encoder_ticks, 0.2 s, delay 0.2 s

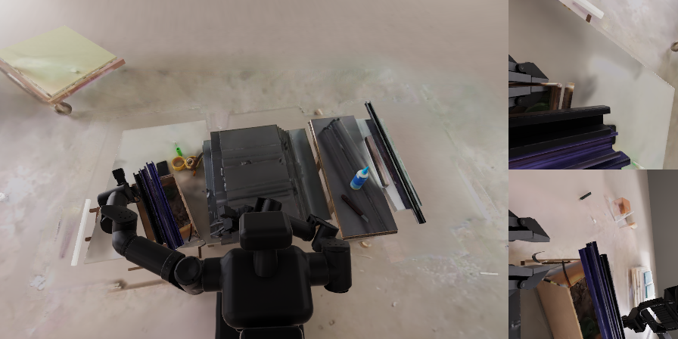R joints -30 -15 63 -118 -20 54 35, 247 207 49, -16 83 -53, 99 14 -7, 34. L joints 94 116 55 -50 118 29 5, 496 655 -38, 44 22 -87, 40 -92 -2, 5. Camera -144 43 1265, 50 -3 -86, -5 -100 0
1704,1878,2762,709,1815,2665,2442,34,3120,3372,2676,1474,3395,2378,2101,5

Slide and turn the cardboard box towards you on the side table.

1704,1878,2762,709,1815,2665,2442,33,3113,3396,2676,1479,3371,2384,2074,0
